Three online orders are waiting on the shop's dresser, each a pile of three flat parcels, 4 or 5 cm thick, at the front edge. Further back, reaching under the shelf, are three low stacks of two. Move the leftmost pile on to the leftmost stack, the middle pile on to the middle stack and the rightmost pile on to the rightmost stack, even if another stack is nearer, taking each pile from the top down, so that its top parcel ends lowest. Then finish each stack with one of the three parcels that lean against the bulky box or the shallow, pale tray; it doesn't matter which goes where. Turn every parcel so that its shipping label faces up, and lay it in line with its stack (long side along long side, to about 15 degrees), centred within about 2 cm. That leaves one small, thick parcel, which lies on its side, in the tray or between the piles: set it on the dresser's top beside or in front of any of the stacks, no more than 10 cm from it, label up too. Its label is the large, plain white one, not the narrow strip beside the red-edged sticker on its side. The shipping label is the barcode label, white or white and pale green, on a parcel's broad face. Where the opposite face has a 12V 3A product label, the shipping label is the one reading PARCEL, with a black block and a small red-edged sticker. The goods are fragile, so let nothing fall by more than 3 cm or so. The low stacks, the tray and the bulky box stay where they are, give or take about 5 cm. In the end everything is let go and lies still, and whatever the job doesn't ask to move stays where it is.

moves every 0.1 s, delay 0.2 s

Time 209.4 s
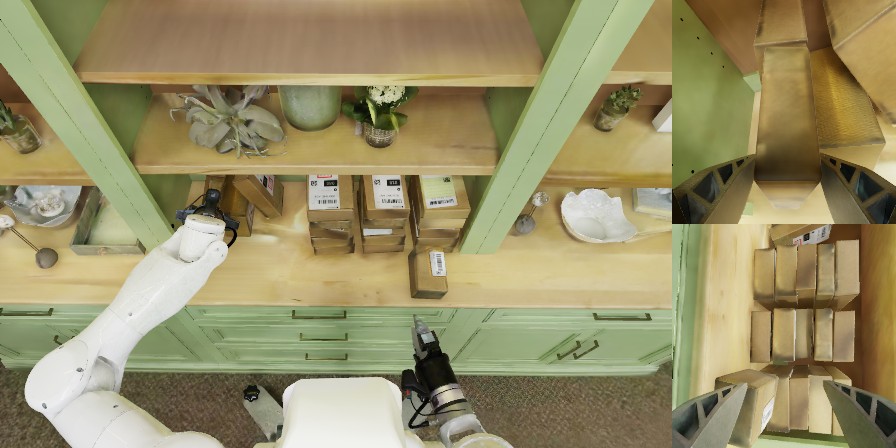C557 R549743339474515595496401514057e592697201 L418731410476566571594535499040e395682290

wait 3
L497488498501500501490
L493477497
L495473492504502504490
L497476488506504506490
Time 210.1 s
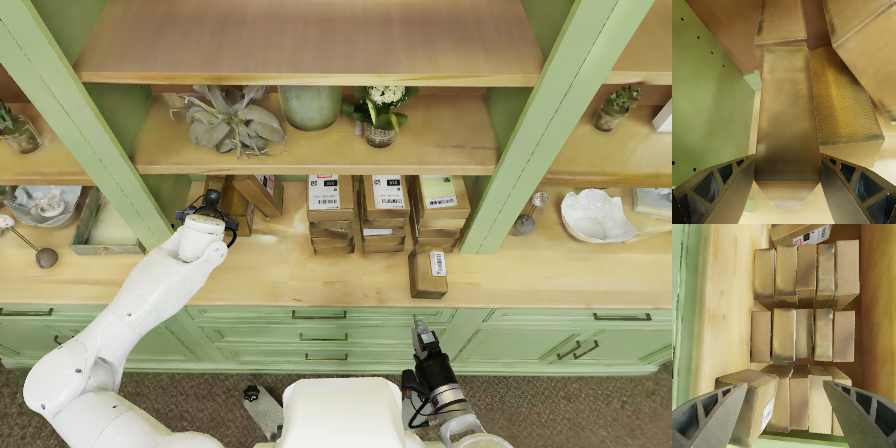C557 R549743339474515595496401514057e592697201 L417728408476567571593536498040e394681288

L502482481506505508490
L502483478506505509490
L505482478506507510490
L505482478506507511490
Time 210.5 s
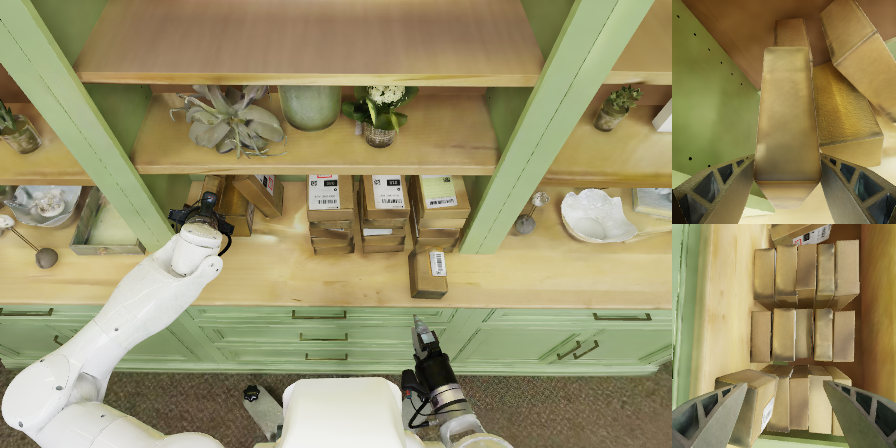C557 R549743339474515595496401514057e592697201 L418719402475558578589545495040e390678282

L508482477507507512490
L511482476508508512490
L515484477508509513490
L516486478507509514490
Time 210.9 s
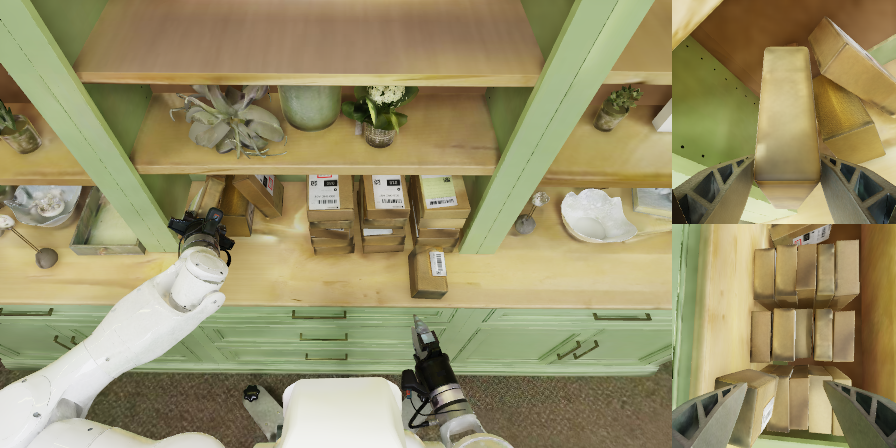C557 R549743339474515595496401514057e592697201 L422712393475546586579560491040e386675273

L520489481507510513490
L522491484507510513490
L526495486507510513490e499507493
L530497488507511513490e500510495
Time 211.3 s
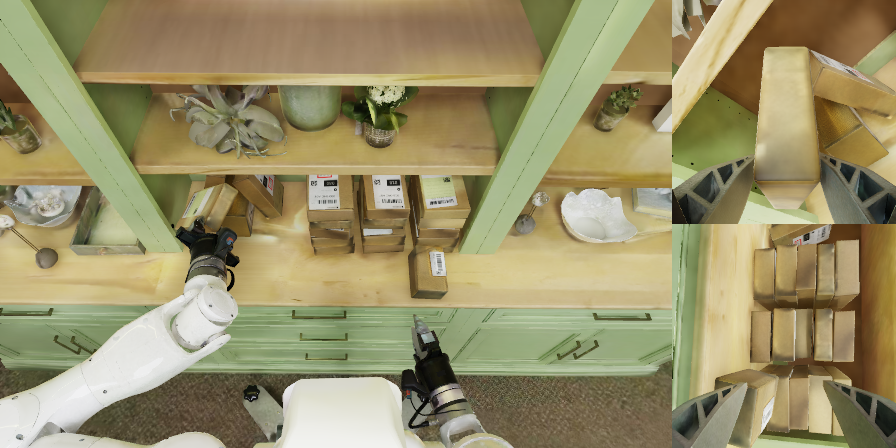C557 R549743339474515595496401514057e592697201 L430707386481532593565575488040e384674267

L533499491507512512490
L534499493507512512490
L531500494506511512490
L529500496505511511490
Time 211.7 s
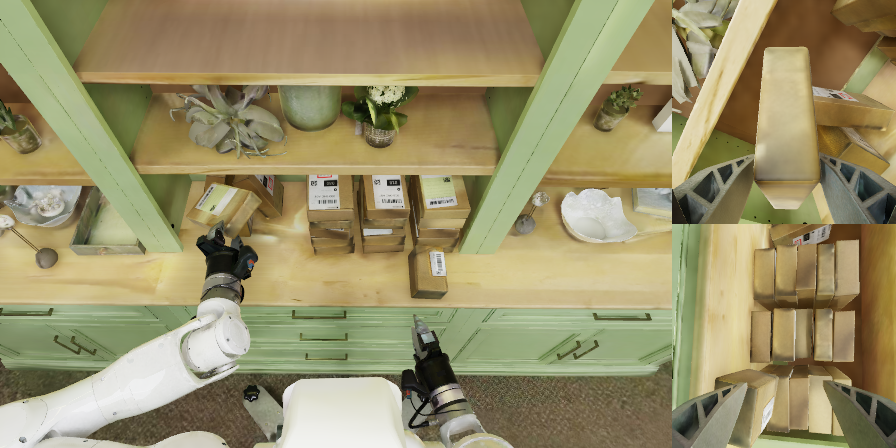C557 R549743339474515595496401514057e592697201 L442706382492519598547587487040e384677266

L527499498506511510490e502512499
L526497500507510509490e502514498
L525498502506510510490
L528496505507512511490
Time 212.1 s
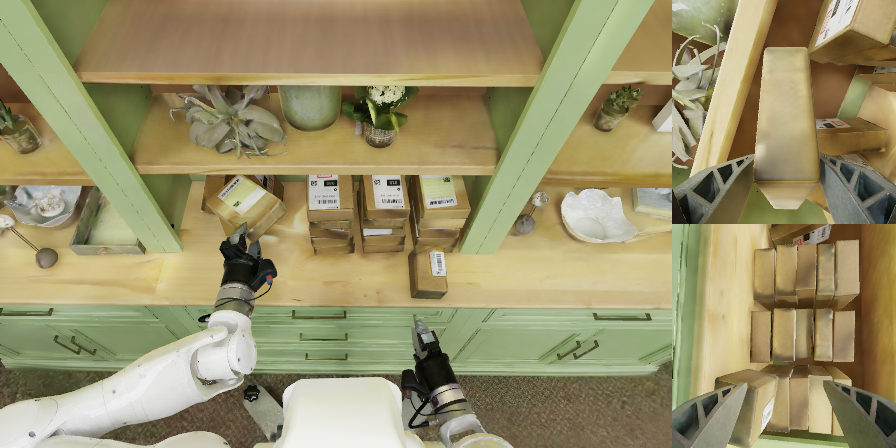C557 R549743339474515595496401514057e592697201 L454706381505511599531594488040e385679267

L527493509508513511490
L525493511508513511490e503510502
L521492513507511509490e503512501
L517493514506509507490
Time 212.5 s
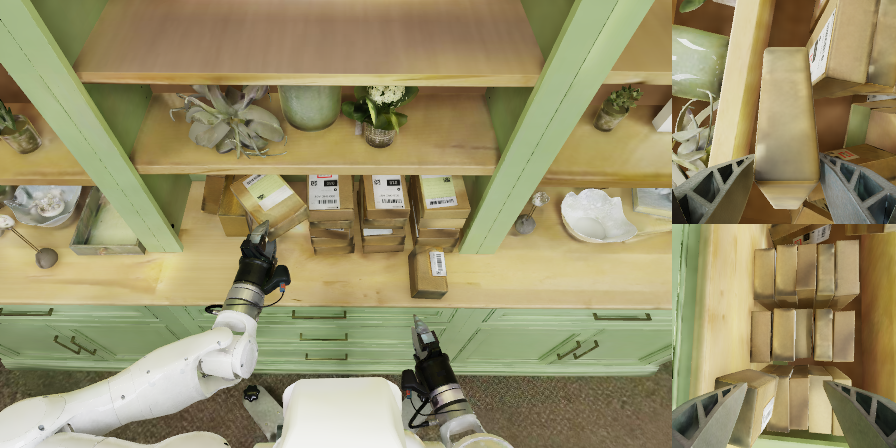C557 R549743339474515595496401514057e592697201 L466705384523504597513599493040e386682268

L517493516505510506490
L517492517505511505490
L515492519504510503490
L515493520502510502490
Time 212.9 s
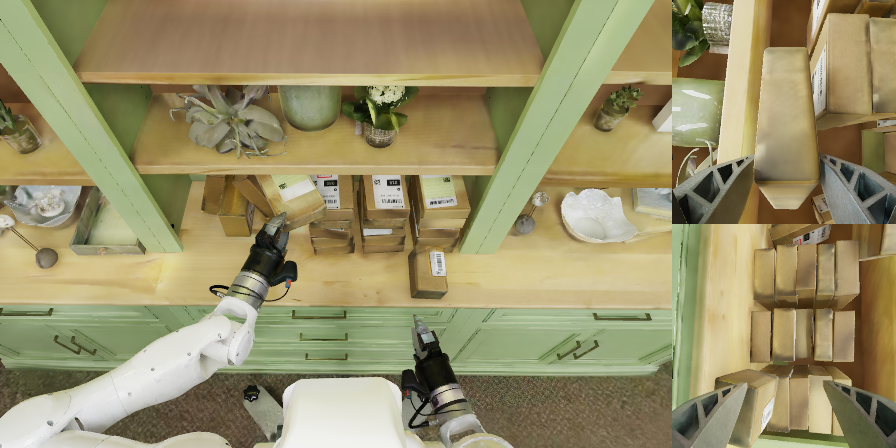C557 R549743339474515595496401514057e592697201 L474703389538501593503600498040e387685271

L515493520500510501490e506510510
L514492521500510501490e507511511
L512492520499510500490
L511494520498509499490
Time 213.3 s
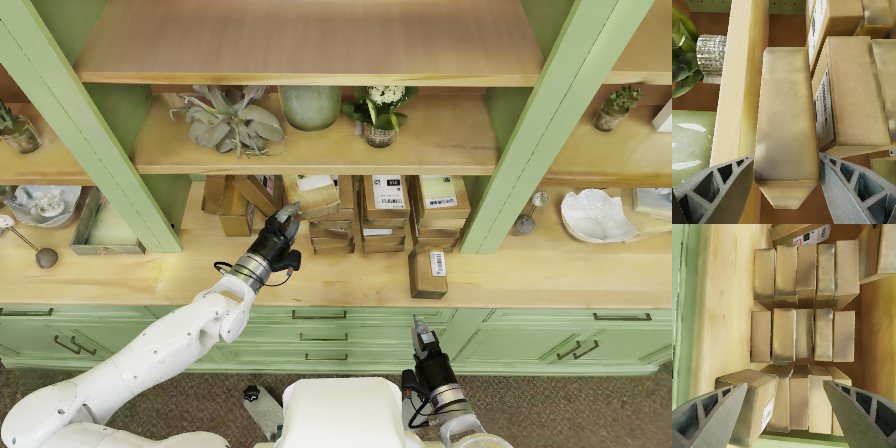C557 R549743339474515595496401514057e592697201 L481703396552503585500600497040e389687275

L509492518498507499490
L509494516498507499490
L505493510499504499490
L503493510499502499490
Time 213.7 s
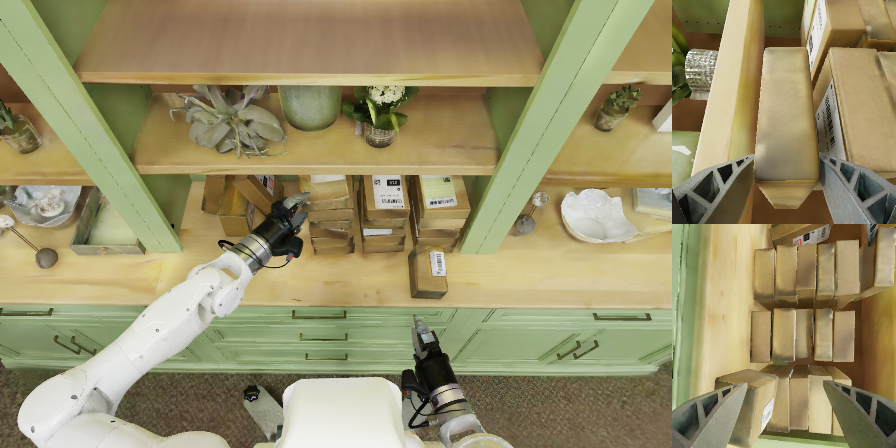C557 R549743339474515595496401514057e592697201 L486703402563507577500600491040e392689280

L505494508499504499490
L505494509499504499490
L502494507
L501496505
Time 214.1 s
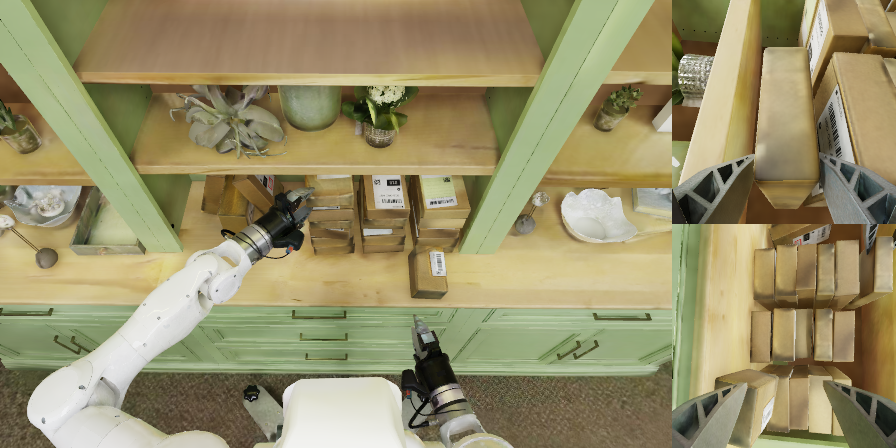C557 R549743339474515595496401514057e592697201 L488704405567509574499599488040e394689283

L501499504500501499490
L501501504
L501502504e505508502
L502500503e504507501
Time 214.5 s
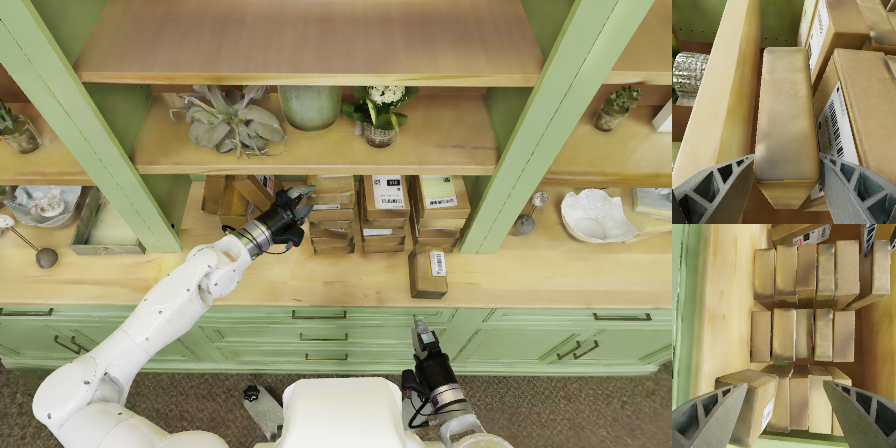C557 R549743339474515595496401514057e592697201 L488704407567509573500599487040e395690285

hold
hold
hold
hold
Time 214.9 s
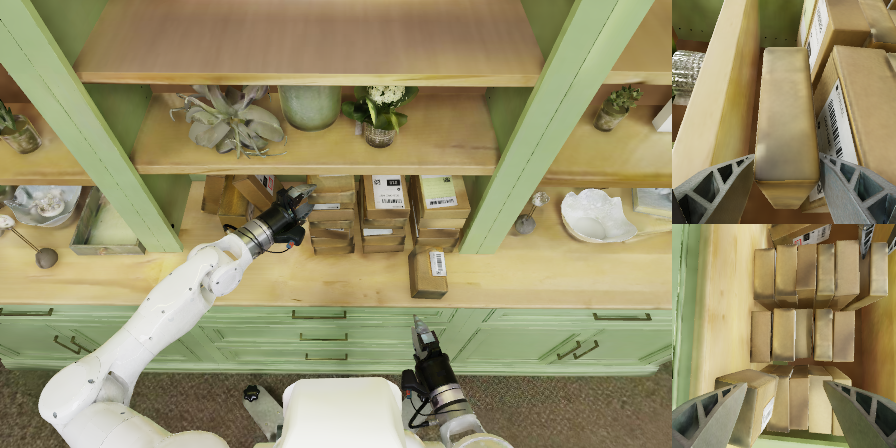C557 R549743339474515595496401514057e592697201 L489705407567509573500599488040e396691286

L500500500498501505514
L501501500495501510512
L502503500494501513510
L503499500495502513500
L497498494497501507500
L491496488
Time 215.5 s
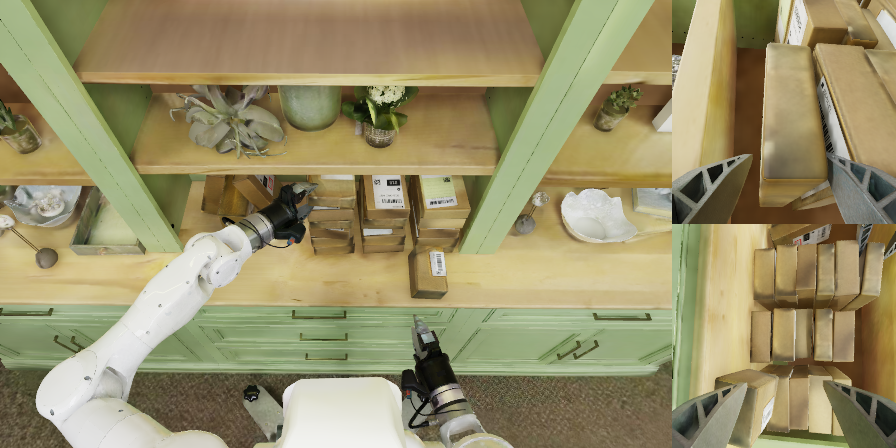C557 R549743339474515595496401514057e592697201 L489706407566526571483596480050e395688287

L486500486
L485501486e490499482
L486500486e491500483
L488501488
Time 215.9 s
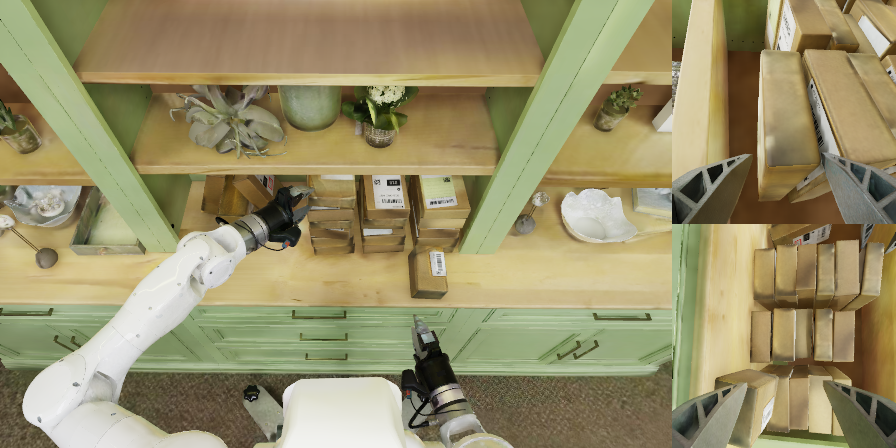C557 R549743339474515595496401514057e592697201 L484705402566527570482596480050e392686283

L491501490
L493494492
L494485494
L496487497
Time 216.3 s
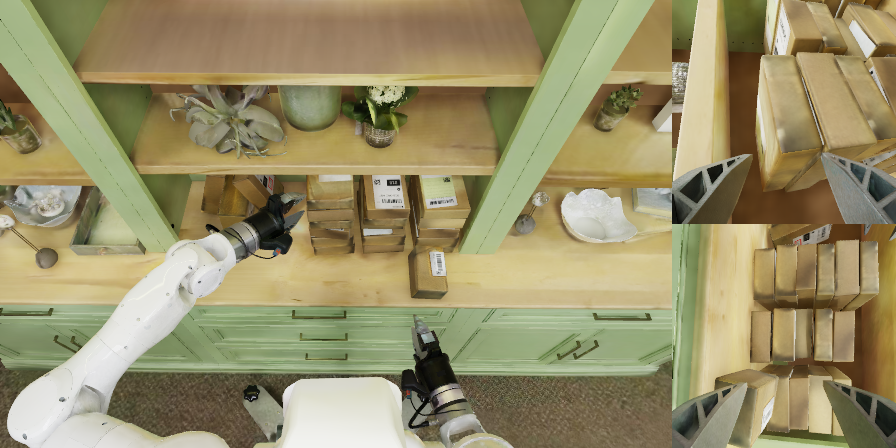C557 R549743339474515595496401514057e592697201 L481705398566527570482596479050e390685279

L498494499
hold
hold
L490508505503499507523
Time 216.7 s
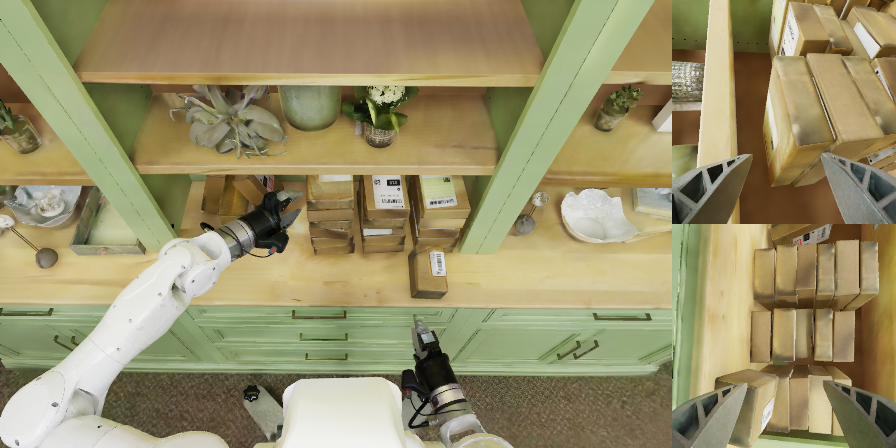C557 R549743339474515595496401514057e592697201 L480701398565527571482596480050e389683278

L480514511506498514523
L474518514507497517513
L474517514506497517500
L474518514505498518500
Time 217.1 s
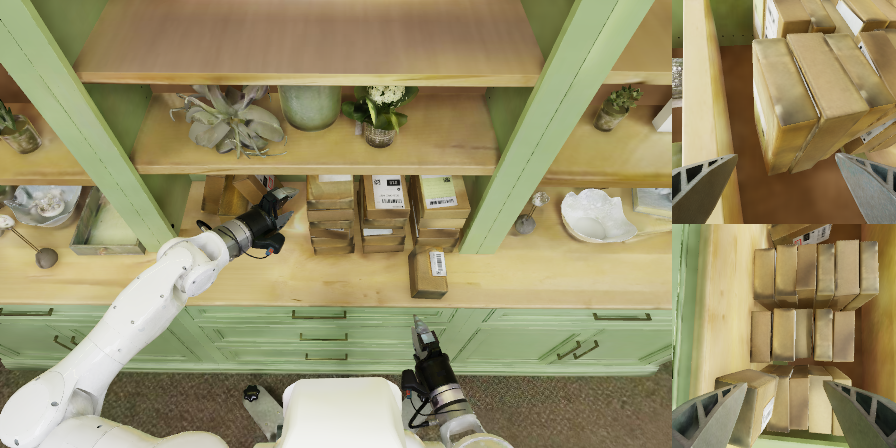C557 R549743339474515595496401514057e592697201 L474705401559532574467593486072e389683278

L474517514505498518500
L474516514504498517500e503507503
L475517513504499517500e504508503
L474516514504499517500
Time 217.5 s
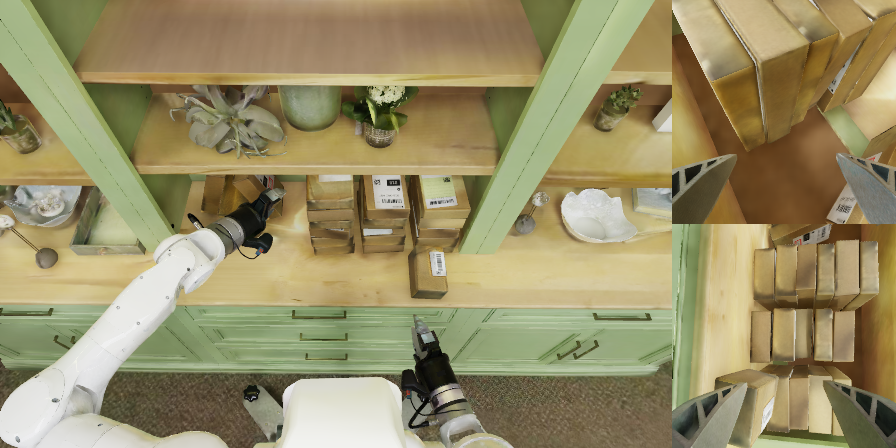C557 R549743339474515595496401514057e592697201 L463712407547541578444582491072e389683279

L474518514502499518500
L474517517501500518500
L474516519502501518500
L475515520501501517500
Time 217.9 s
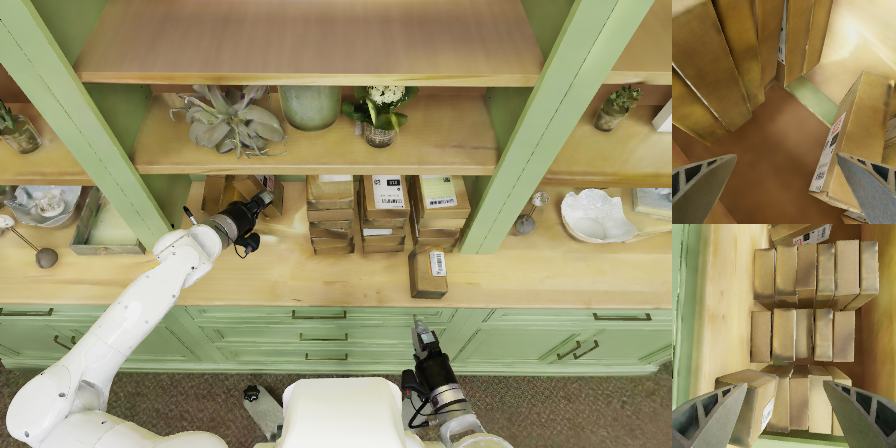C557 R549743339474515595496401514057e592697201 L451720414534549580422563495072e391685282

L480514518500501514500e509508513
L484510517500501511500e509508512
L492506509500500505500
L494504508500500504500
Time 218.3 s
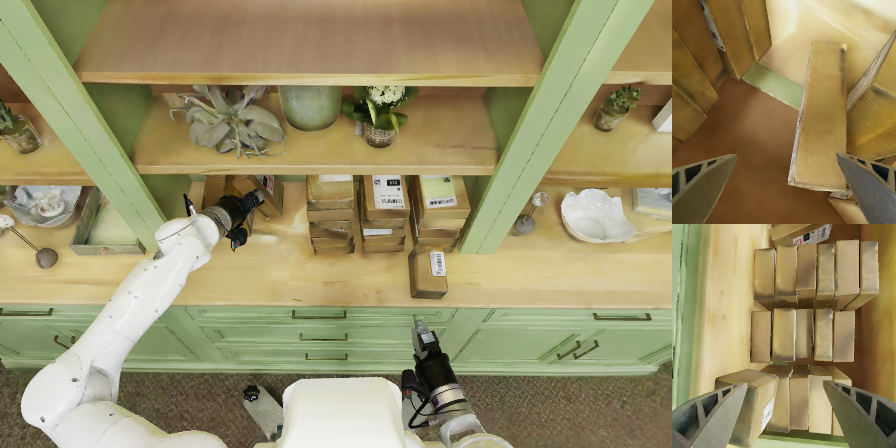C557 R549743339474515595496401514057e592697201 L443725420526554580412548496072e394686286

L493504509500501505500
L492505509500501505500
L494505507500500504500
L496504505500500504500
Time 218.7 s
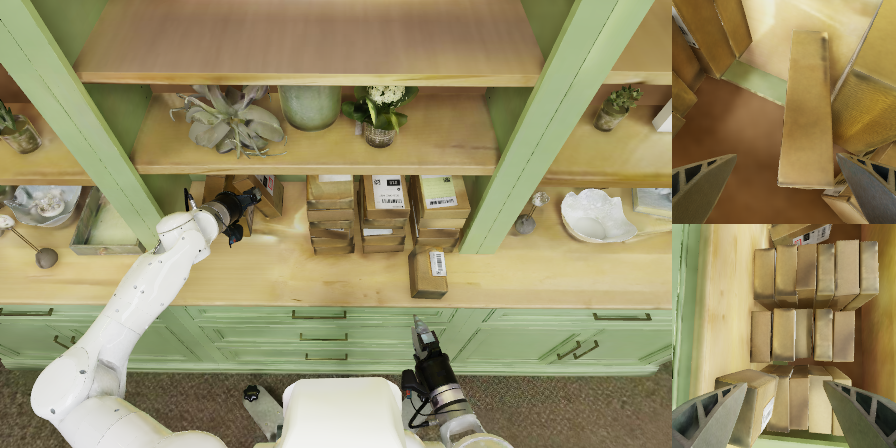C557 R549743339474515595496401514057e592697201 L440726423523556580409542497072e395686289

L496504505500501504500
L495504505499501503500
L495504505499500503500
L497502505
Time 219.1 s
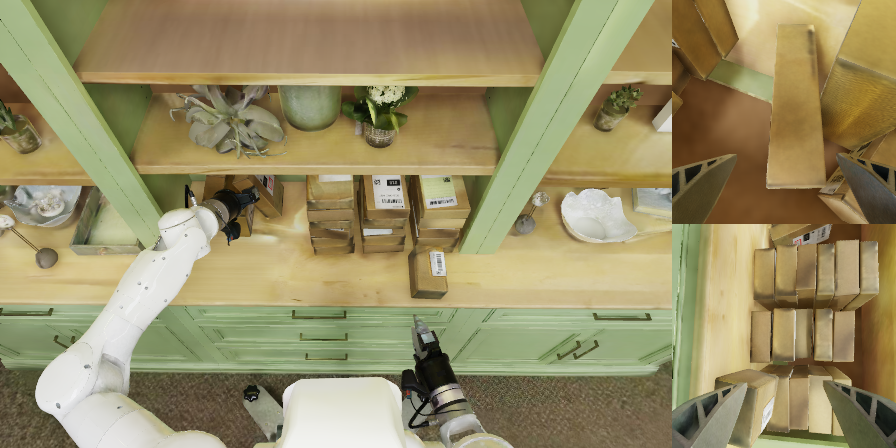C557 R549743339474515595496401514057e592697201 L438728425521557579407537498072e396686290

L499502502
hold
hold
hold
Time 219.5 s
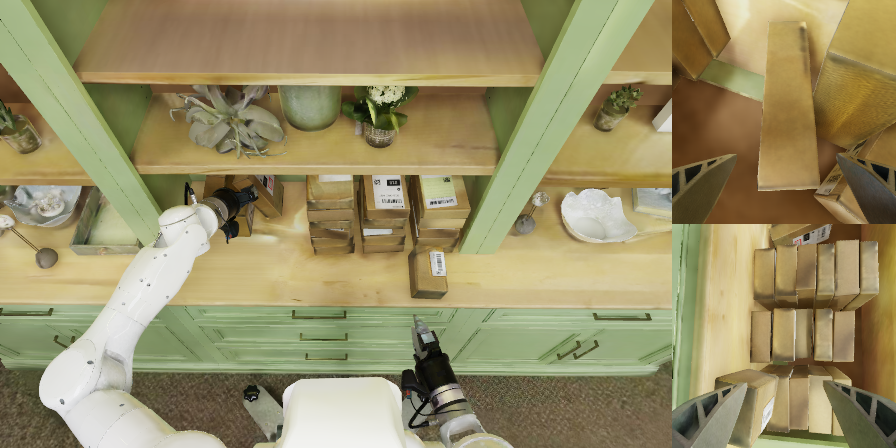C557 R549743339474515595496401514057e592697201 L438728426520557579407536497072e398687292

L502508509500501500500
L503514517500502499500
L503512513
L502509511
L503508512
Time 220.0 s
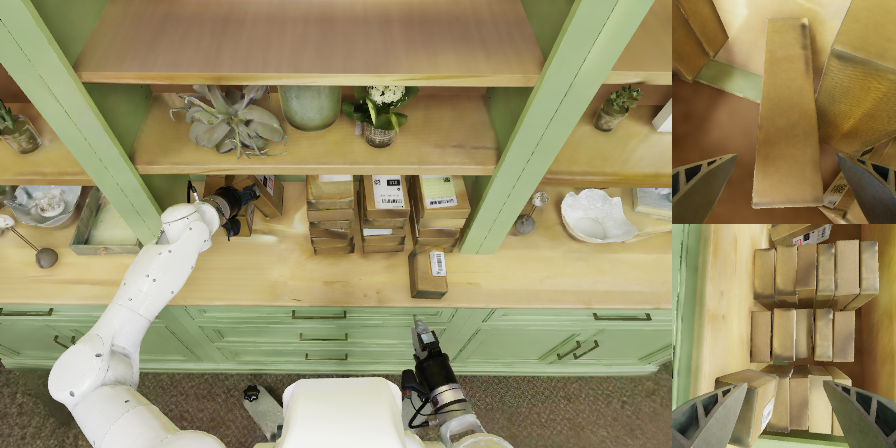C557 R549743339474515595496401514057e592697201 L438732430522557579407537499072e400687295

L504510512500501499500
L502506508
L500504506
L502504506
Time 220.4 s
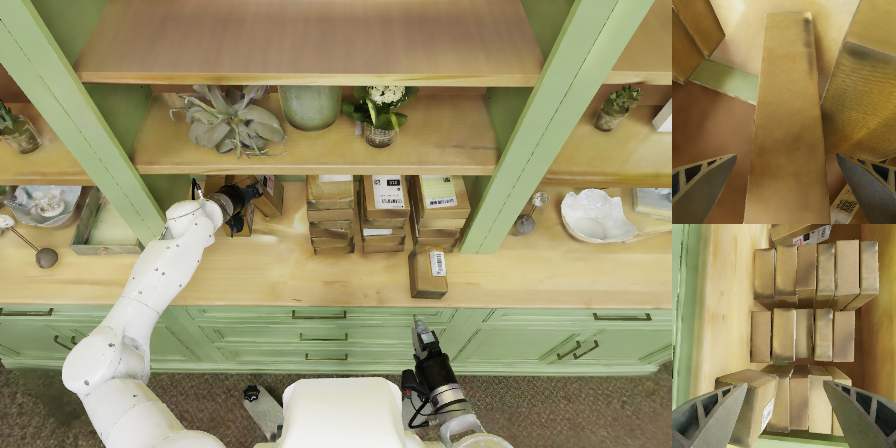C557 R549743339474515595496401514057e592697201 L439735435523557579407537500072e403688298

L503505506
L503504506
L502503506
L502504506
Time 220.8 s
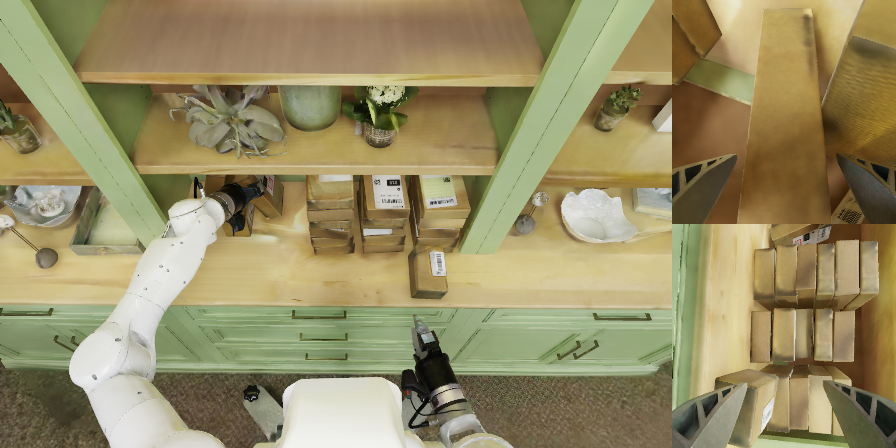C557 R549743339474515595496401514057e592697201 L440737437523557579407537500072e405689300

L501503504
L501501502
hold
hold
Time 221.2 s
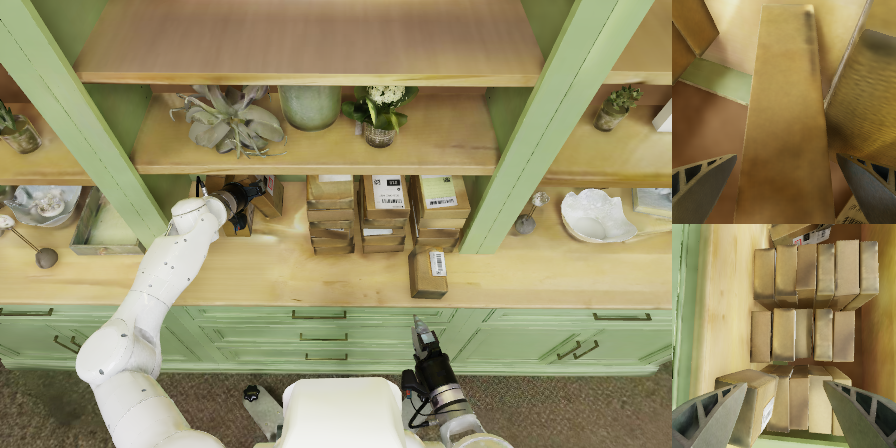C557 R549743339474515595496401514057e592697201 L440738438523557579407537500072e407689301

hold
L500500500500500500460
L500500500500500500460
L500500500500500500460
L499500500500500500460
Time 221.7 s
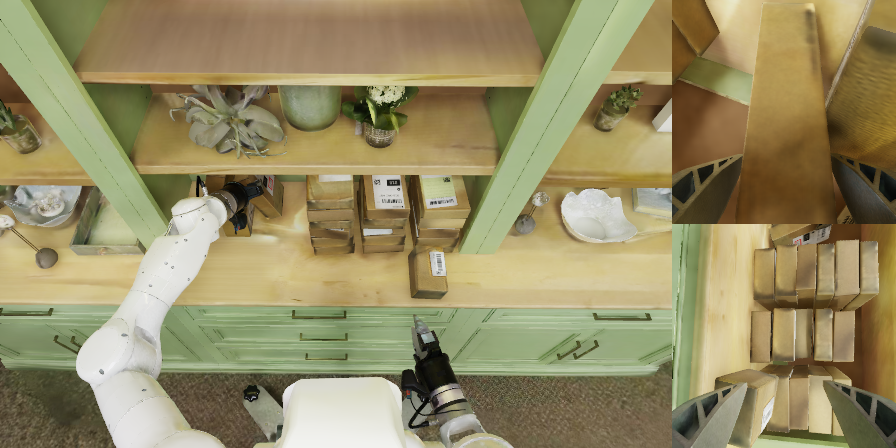C557 R549743339474515595496401514057e592697201 L441737438523557579407537500048e407689301

L499500500500500500460
L499500500500500500460
hold
hold
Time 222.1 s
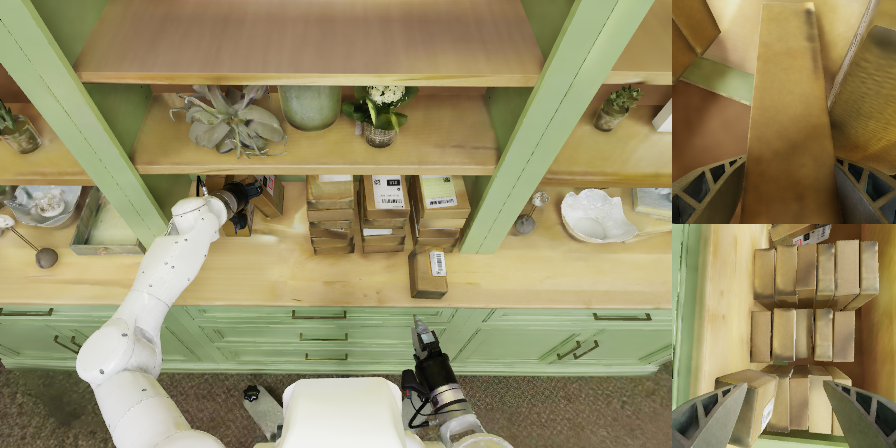C557 R549743339474515595496401514057e592697201 L441737438523557579407538500048e407689301

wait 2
R500500500500500500516 L507489498
R500500500500500500516 L514479497
R500500500500500500510 L514474486499501498490
L509475475499502496490
L502479469498502497490
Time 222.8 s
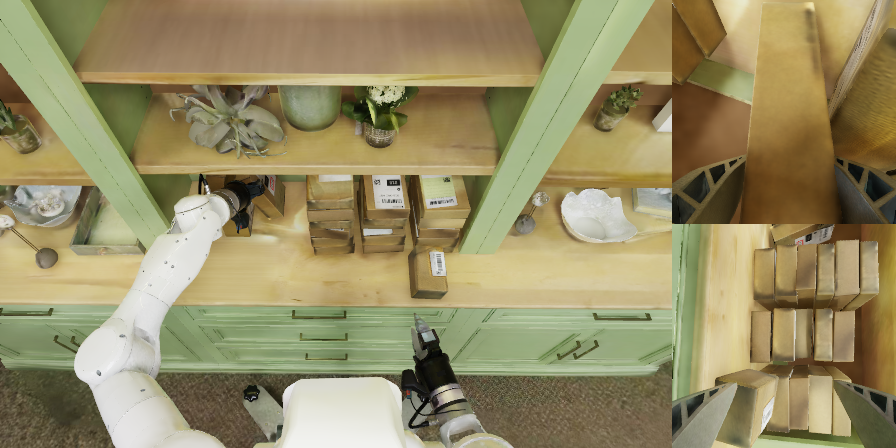C557 R549743339474515595496401514073e592697201 L444733435523559578407538500048e405688299

L502482467497503497490
L504483475499503497490e487502482
L502484475499502497490e488503482
L503484470498502496490
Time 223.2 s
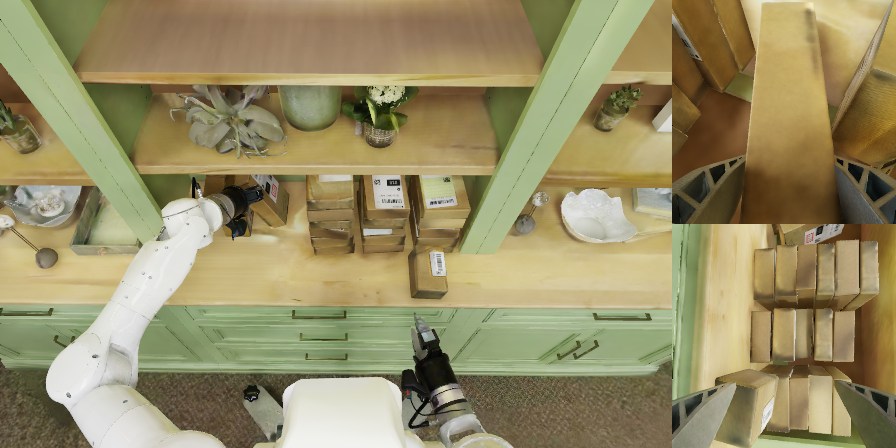C557 R549743339474515595496401514073e592697201 L445726423528560575409541501048e398686292

L503482471498502497490
L502483471498502497490
L503483468498503496490
L502483467498503497490
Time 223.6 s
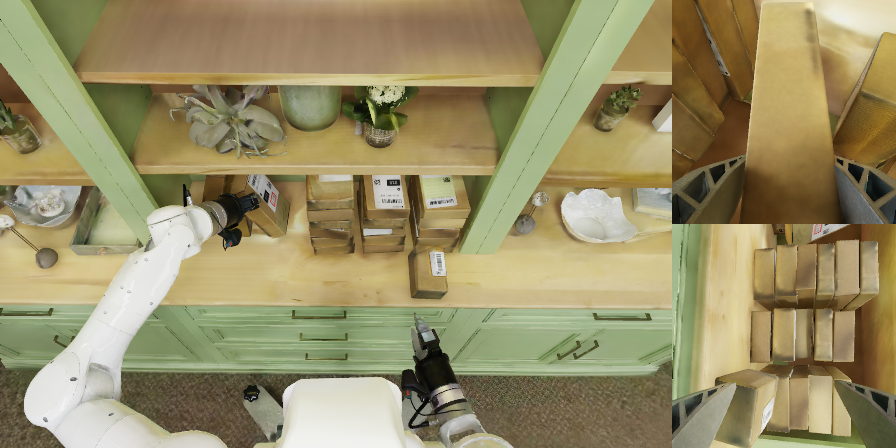C557 R549743339474515595496401514073e592697201 L446721411533562571411545502048e392684284

L501483467498503497490e488494476
L502484466498503496490e489493475
L502485468498503495490
L502486467497504495490
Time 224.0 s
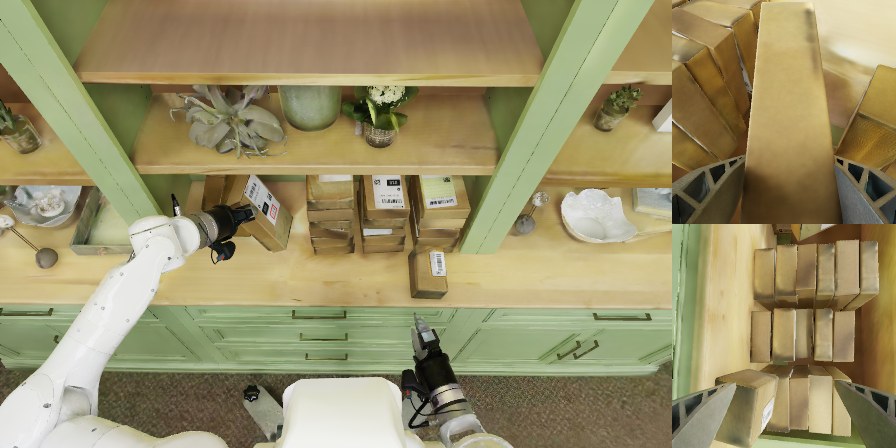C557 R549743339474515595496401514073e592697201 L447715398539563567414550504048e387680275

L501487465497504495490
L500490473499503496490
R500492501502493501500 L502494472499504494490
R500485502503486501500 L506496467498505491490
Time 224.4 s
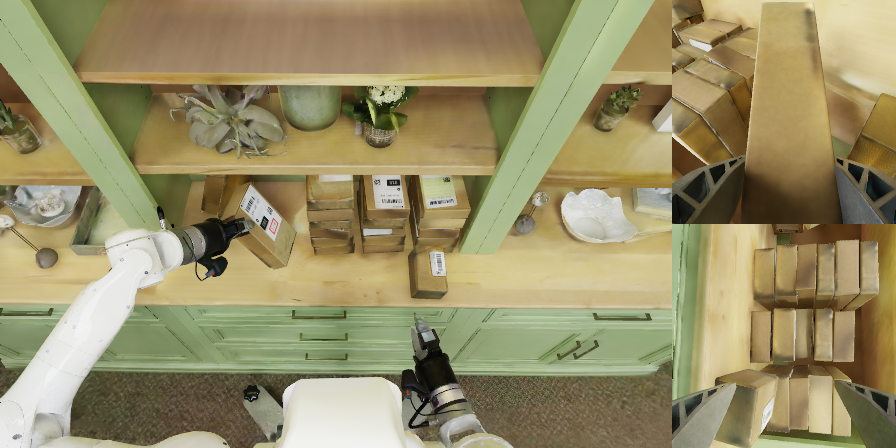C557 R549743339474515595496401514073e593696201 L447711385547562563417556506048e384673264

R504488502503489499500 L503498473498504493490
R504486502503488500500 L508504478498505490490
R502482501503483501500 L517507478497506485490
R504479503504482500500 L524511480496506483490
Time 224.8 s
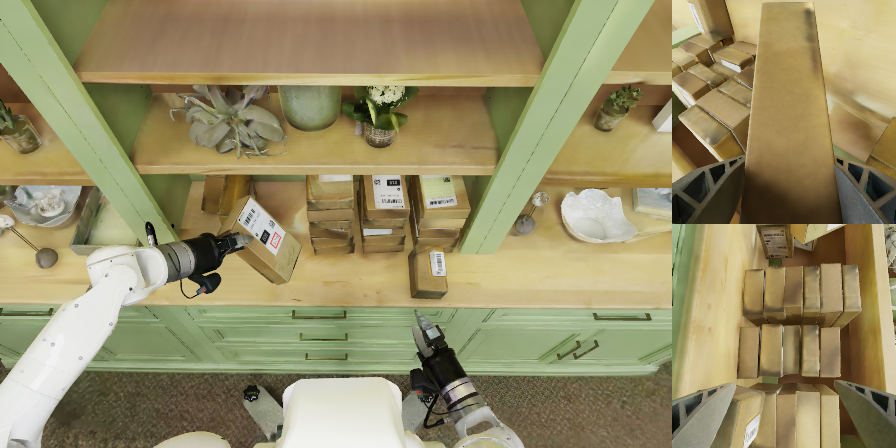C557 R548738340457510590497400510073e600692206 L451709374560556557427567512048e382666256

R504480503503482500500 L529510485497505483490
R504488503502489500500e519490518 L521507492498503490490
R505488504503491500500e517491519 L523507494498503491490
R501486501502487502500 L532504494498504487490
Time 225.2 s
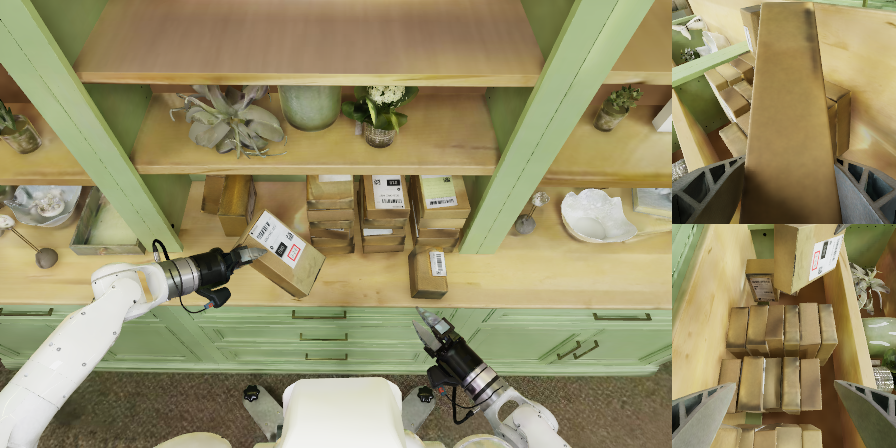C557 R548730341437505578497400504073e609687213 L460713368574545551442581513048e382666255

R503487502502489501500 L531506493497504488490
R503487504502489500500 L530505494497504488490
R502485503502487501500 L534504496497504486490
R503485504503488501500 L533505495496503488490e505534509
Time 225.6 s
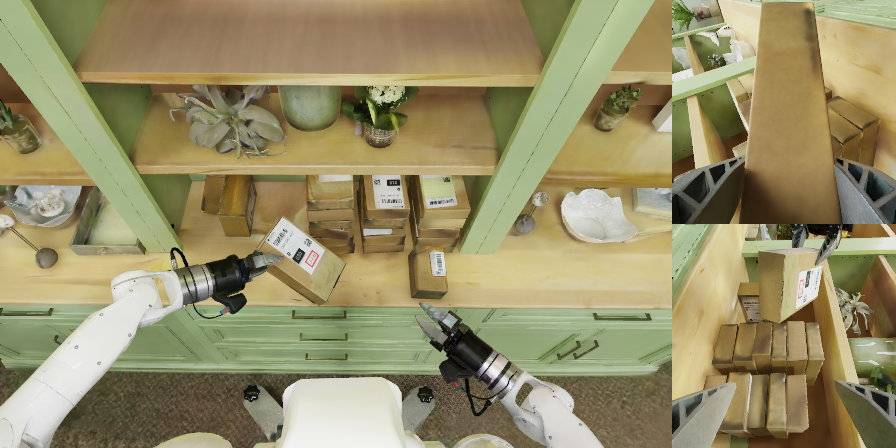C557 R548725340425502566499400502073e615685221 L471715366582534546456589513048e383672258

R503493503501494501500 L533505495496503488490e508539508
R502499502 L536502496496504486490
L530503496497504489490
L530502497497503489490
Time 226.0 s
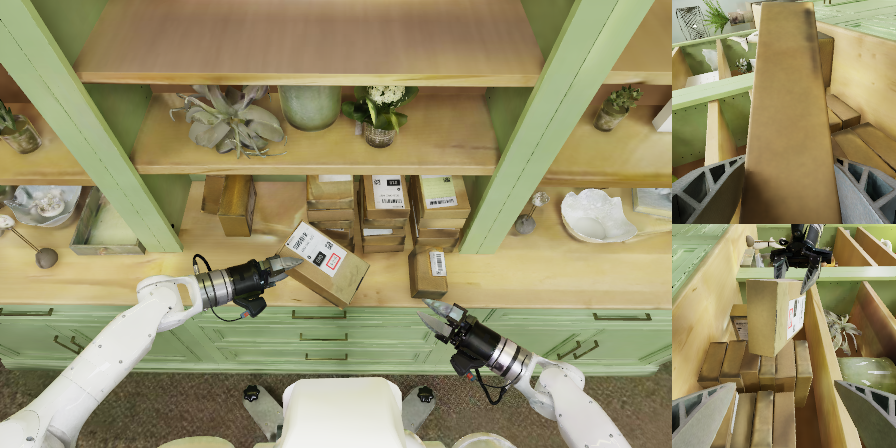C557 R549721341418500558500400500073e618683227 L484718364589522540472596509048e385684263

Re503494503 L532502497496503489490
Re503494503 L533503495496504489490
L521500497498503492490e512523505
L517499498498502494490e511520504
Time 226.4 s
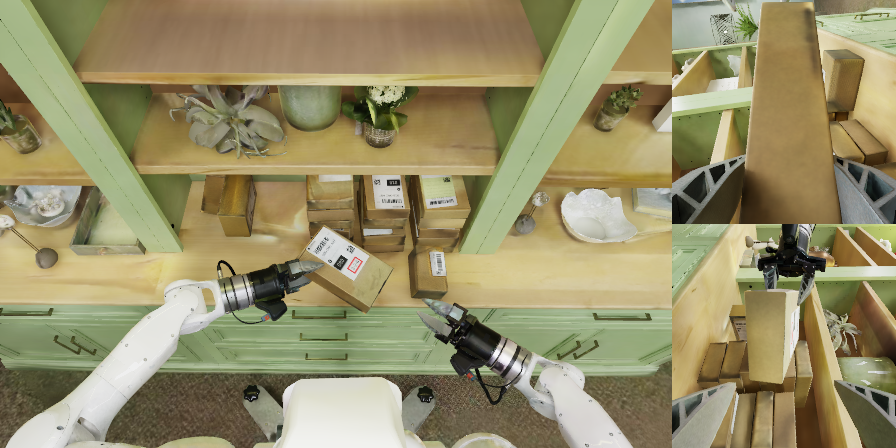C557 R549721341418500557500400500073e619683228 L496720363593512535486599505048e390695266

L516498499498502494490
L516498498498502494490
L513499499498502495490
L511498499499502496490
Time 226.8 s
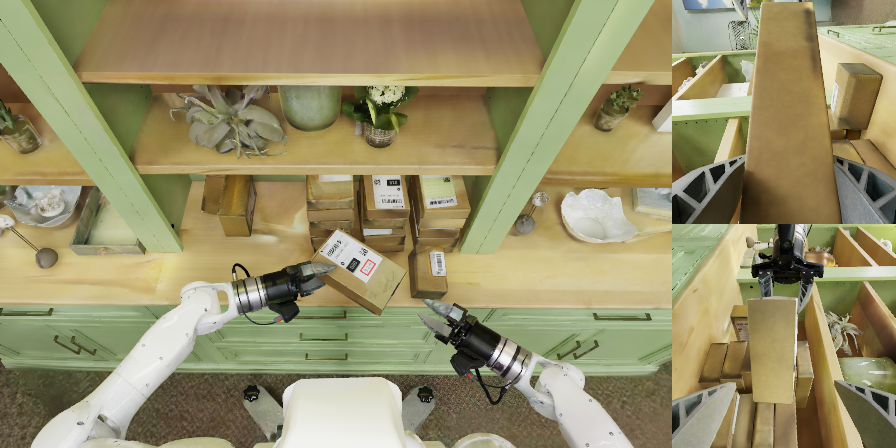C557 R549721341418500558500400500073e619682228 L502721362595506532492600503048e394702269

L509497500499501496490
L508496499499501497490
L508497499499501497490
L508497499500501497490
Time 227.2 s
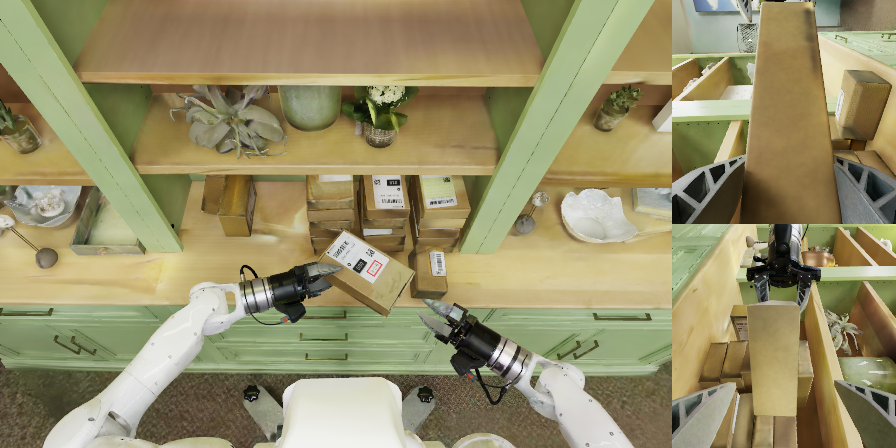C557 R549721341418500558500400500073e619682228 L505722362595504530496600501048e396705270

L508497499500501497490
L505496499
L502496500
L501496500
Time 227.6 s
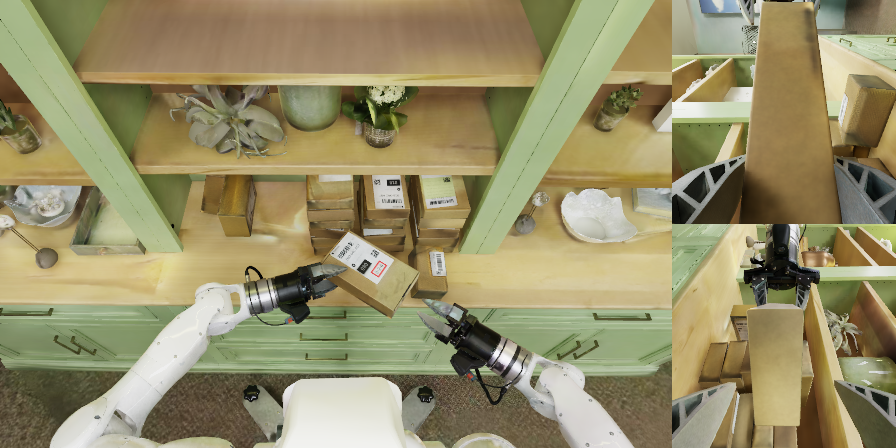C557 R549721341418500558500400500073e619682228 L507722362596502529498600500048e397706271

L502496500
L502496499
L501496499
L501496500
L501498500
hold
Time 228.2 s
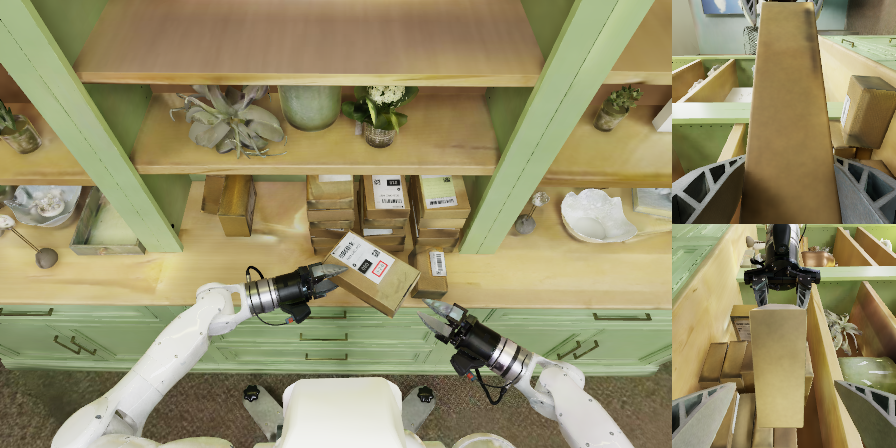C557 R549721341418500558500400500073e619682228 L507722361596501529499600500048e398706271

hold
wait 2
R489501508
R480503515
R476503513500498499500
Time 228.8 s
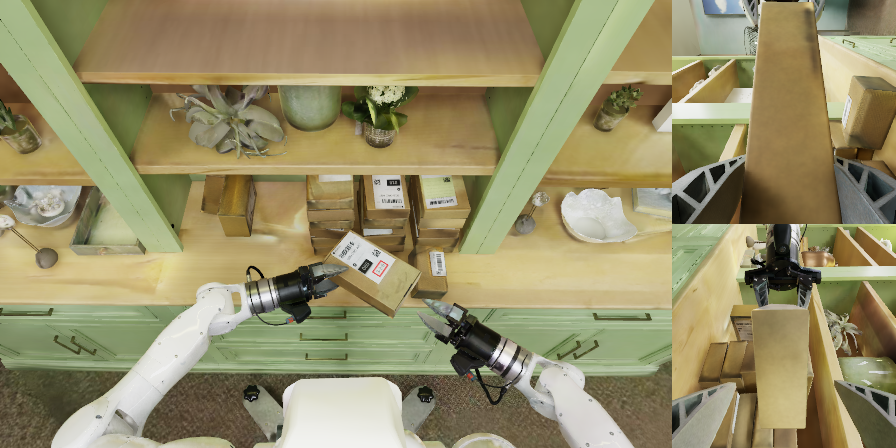C557 R548721343419500559500400500073e620682230 L508721361596501529499600500048e398707271

R480501510
R484500508
R486500506e505494519
R490500503e504494515
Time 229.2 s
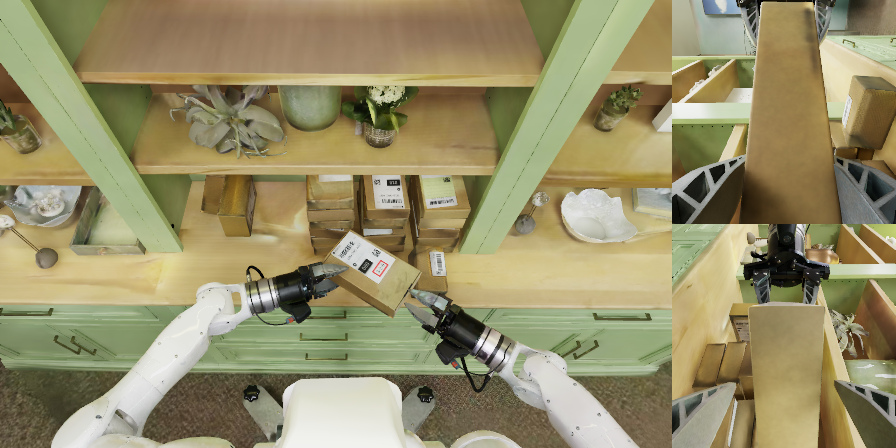C557 R540722348418500558499400500073e622681238 L508721361596501529499600500048e398707271

R491500502
R493500503
R493500503
R493500502
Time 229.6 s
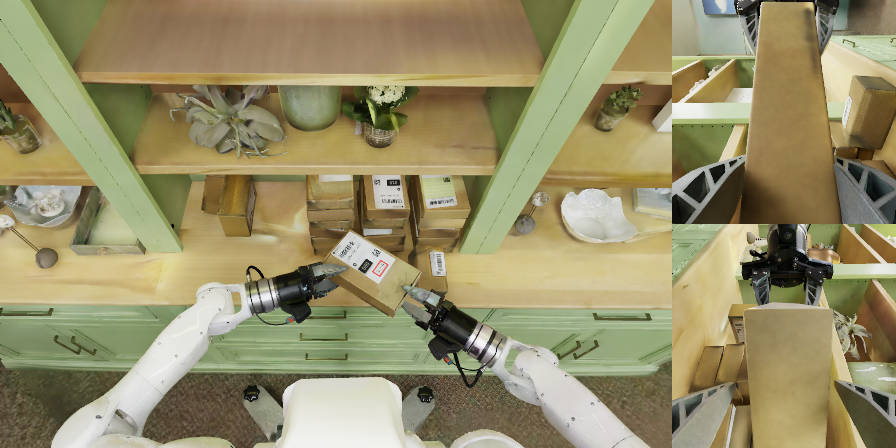C557 R538722350418500557500400500073e623680242 L508721361596501529499600500048e398707271

R493500502
R493500503
R494500502
R496500501
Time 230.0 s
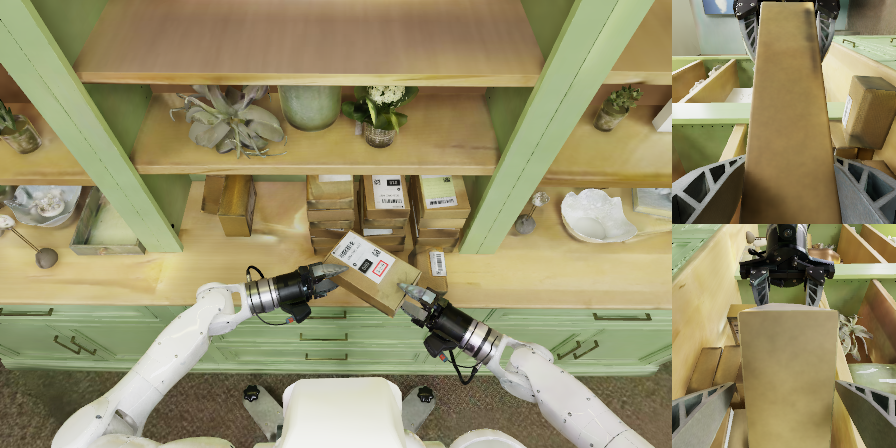C557 R536722351418500557500400500073e624680244 L508721361596501529499600500048e398707271

hold
hold
hold
hold
